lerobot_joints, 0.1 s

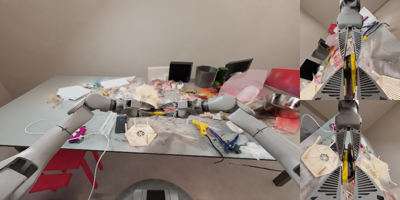R joints -49 -42 -24 -93 -3 14 52, 457 -33 164, 40 81 -44, 74 -1 67, 36. L joints 50 38 21 -96 8 -10 -55, 459 19 162, 41 -79 -46, -74 0 -67, 37. Base. Camera -118 24 612, 84 1 -54, 2 -100 0
{"right_j1.pos": -49.1, "right_j2.pos": -42.5, "right_j3.pos": -23.6, "right_j4.pos": -93.3, "right_j5.pos": -3.0, "right_j6.pos": 13.7, "right_j7.pos": 52.2, "right_grip.pos": 30, "left_j1.pos": 50.3, "left_j2.pos": 38.0, "left_j3.pos": 21.0, "left_j4.pos": -96.0, "left_j5.pos": 8.3, "left_j6.pos": -9.6, "left_j7.pos": -55.1, "left_grip.pos": 31, "forward.pos": 0.0, "left.pos": 0.0, "turn_left.pos": 0.0}

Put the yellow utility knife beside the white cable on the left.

{"right_j1.pos": -49.1, "right_j2.pos": -42.5, "right_j3.pos": -23.6, "right_j4.pos": -93.4, "right_j5.pos": -3.0, "right_j6.pos": 13.7, "right_j7.pos": 52.2, "right_grip.pos": 51, "left_j1.pos": 50.3, "left_j2.pos": 38.0, "left_j3.pos": 20.9, "left_j4.pos": -96.1, "left_j5.pos": 8.3, "left_j6.pos": -10.0, "left_j7.pos": -55.0, "left_grip.pos": 25, "forward.pos": -0.1, "left.pos": 0.1, "turn_left.pos": 0.0}
